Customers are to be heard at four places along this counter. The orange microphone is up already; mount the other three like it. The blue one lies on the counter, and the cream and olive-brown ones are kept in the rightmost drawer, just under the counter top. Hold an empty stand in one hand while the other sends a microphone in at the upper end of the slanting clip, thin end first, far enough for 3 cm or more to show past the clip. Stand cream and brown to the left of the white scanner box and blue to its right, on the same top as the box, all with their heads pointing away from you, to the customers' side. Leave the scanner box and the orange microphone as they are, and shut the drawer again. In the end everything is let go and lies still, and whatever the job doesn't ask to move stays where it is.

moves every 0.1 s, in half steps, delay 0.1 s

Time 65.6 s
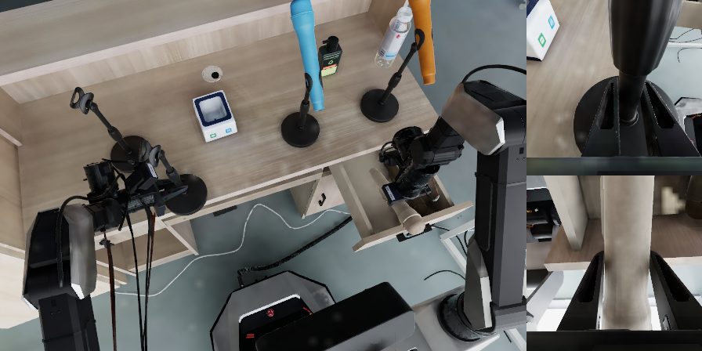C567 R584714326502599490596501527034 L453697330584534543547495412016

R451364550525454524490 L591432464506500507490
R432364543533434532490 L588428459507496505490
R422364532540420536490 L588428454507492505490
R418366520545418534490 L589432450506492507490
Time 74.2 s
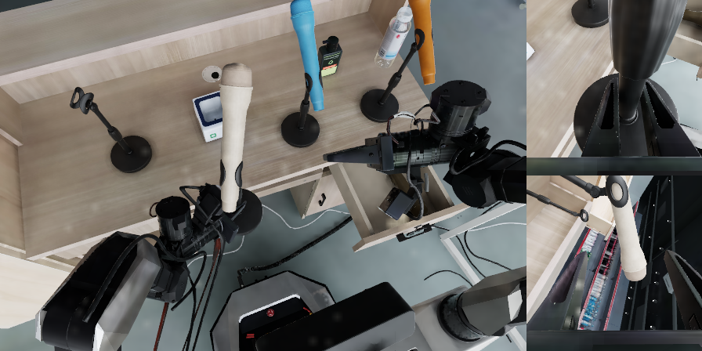C567 R524629314402518501483407468062 L478682320560542568575499434016

R580606547426558476500 L379544593501476498490
R583608540427560479500 L378544591501474498490
R586612539426564481500 L376542590503472499490
R590616534427566483500 L376536586505472498490
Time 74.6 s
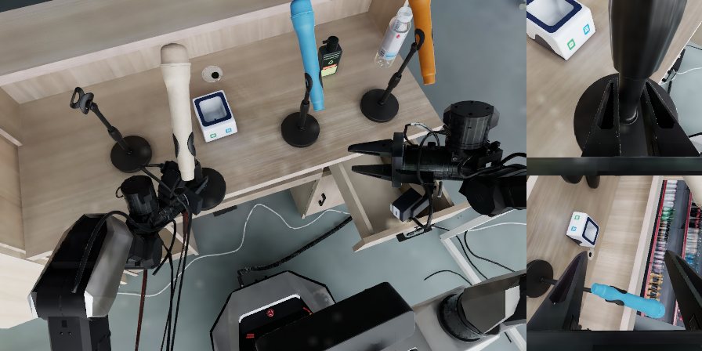C567 R539649323412539527468410529062 L455691337547541578585500448016

R591618530429566484500 L379530583507472498490
R594618529431570485500 L417542554505480498490
R596618528433572485500 L455550530503488499490
R599620527437574487500 L488552510
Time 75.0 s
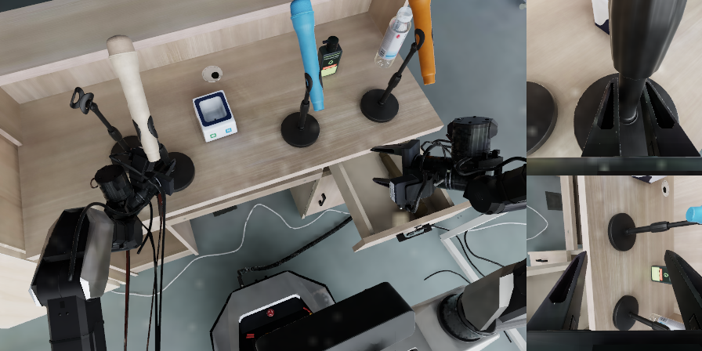C567 R557670330434563541488438577062 L436700348535539585592501461016

R600620525438576487500 L502542505
R600620525442576489500 L502528505
R600618525449576489500 L502520507
R601620521452578491500 L500512504
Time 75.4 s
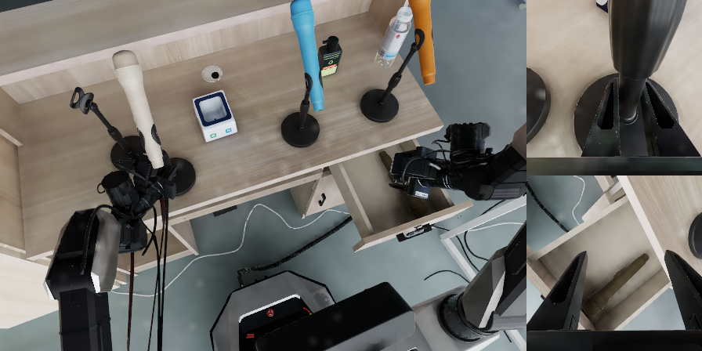C567 R577691336463583541533470590062 L437706349535538585592501461016

R598622518455578489500 L501510498
R597624515459578489500 L501510496498500499532
R596626513465578491500 L501510496498500499532
R586622505471572491500 L492508476496500499525
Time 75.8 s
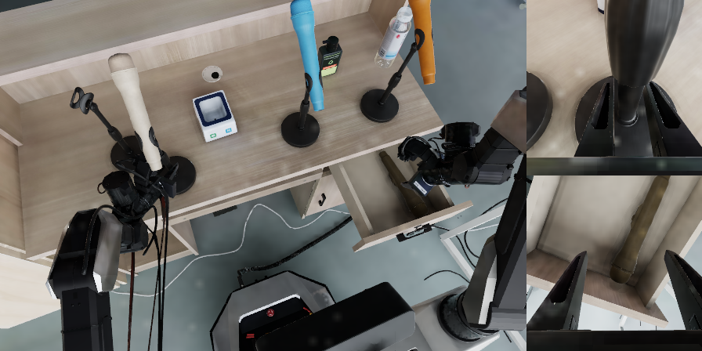C567 R596712342490594532577486562062 L436705350535536586592502461040

R577616499475566493500 L485510454494500498506
R544594495482536496500 L472504432
R520574497490512498500 L460500419494496498500
R506542496496504500500 L419494459496462500524
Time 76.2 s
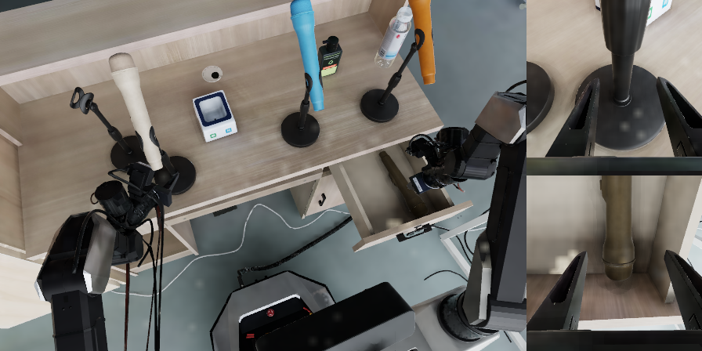C567 R606729343502597523591489539062 L433703339536535586592501461046

R501520496 L383490503497430501524
R501506496 L380480529504422500518
L388478537511426498506
L434492539507458498500
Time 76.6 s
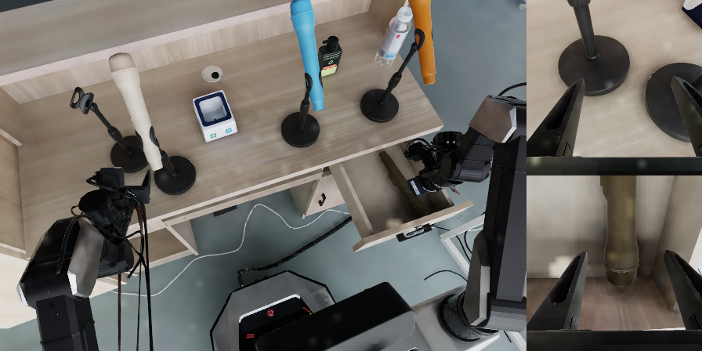C567 R606731343502597522592489539062 L408698343486532594599502514073

L479512539501488498500
L497522520
L500520504
L501520496
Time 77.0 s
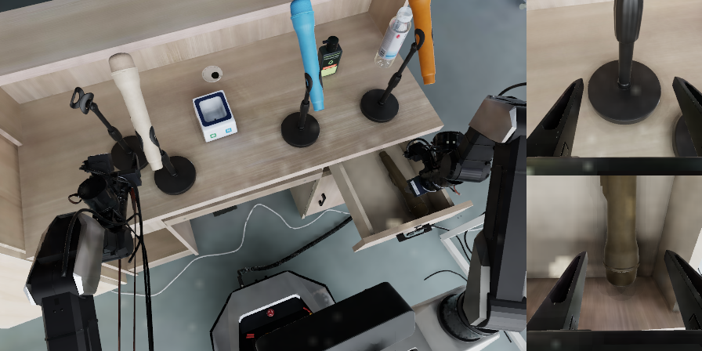C567 R606731343502597522592489538062 L405697349482529594598502519073

L502520494
L502520494
L502520494
L500516496
L501508498
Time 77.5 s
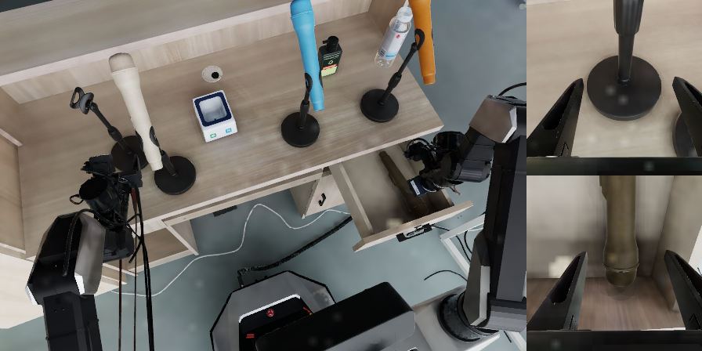C567 R606731343502597523592489538062 L405699348482531593598501519073

hold
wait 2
R500520504
R499538508
R499564508498498499500
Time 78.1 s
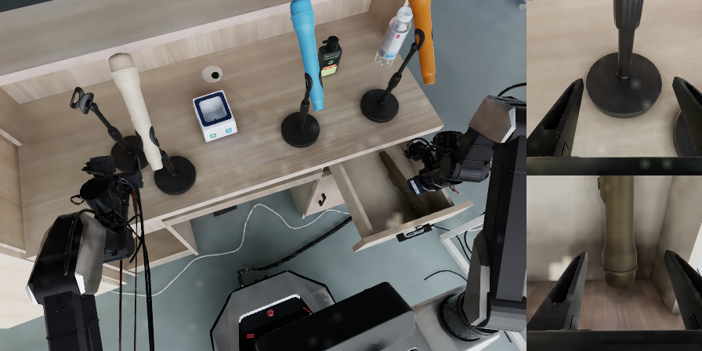C567 R606734344502597524592488538062 L405699348482531593598501519073

R498580506
R497574503 L497502514
R494564498494498500500 L496504528
R494546498 L493506547
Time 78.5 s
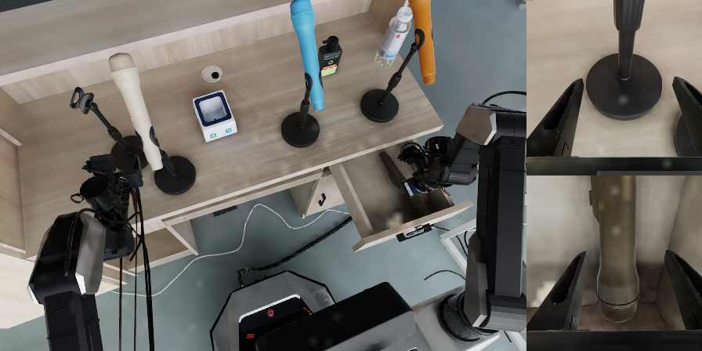C567 R607746347503597523592488538062 L404700351482531593598501519073

R494534500 L491508558
R494526498 L491508558502502501473
R496520499 L490508554502502501473
R496516499 L491506540502500501478
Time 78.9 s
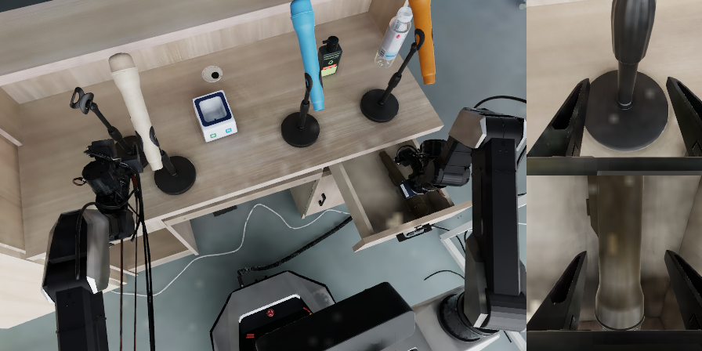C567 R607750348503597523592488538062 L403702362482532593598501519049

R494516498 L494504528502500501492
R495512496499498502460 L499502515502500501460
R495508496499498502460 L500500506500500500460
R497504497499498502460 L500500500500500500473
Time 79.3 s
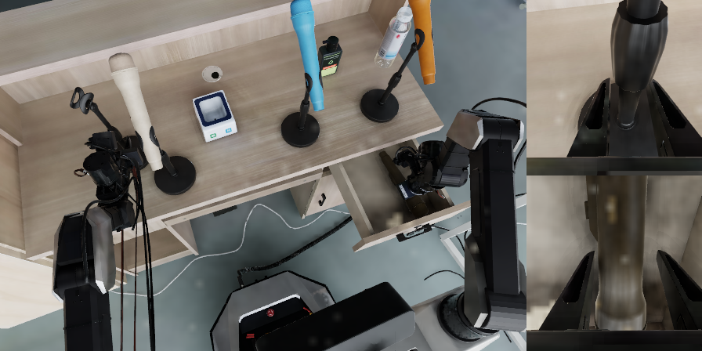C567 R607752348503597523592488538035 L402702365482531593598501519016

R497502497498500499466 L500500500500500500486
R495502496498500499466 L500500500500500500486
R494502498499498502466 L500500500500500500486
R496502499
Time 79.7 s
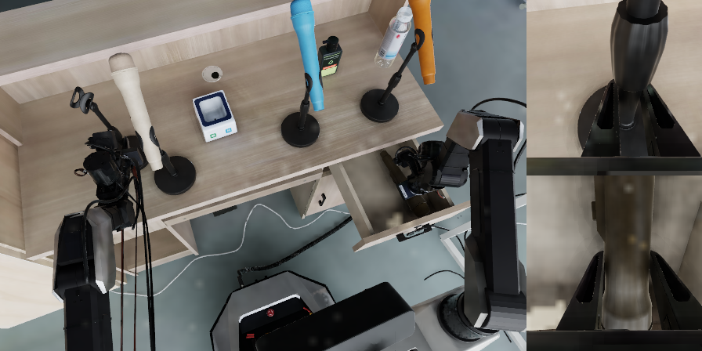C567 R607752348503597523592489538035 L402702365482531593598501519016

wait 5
R497486501494500498490 L500482500
R495470507491500496490 L500464500
R494442517486500492490 L499450502
R496420528483500489490 L499436504
R500394534483498487490 L493424502507498503490
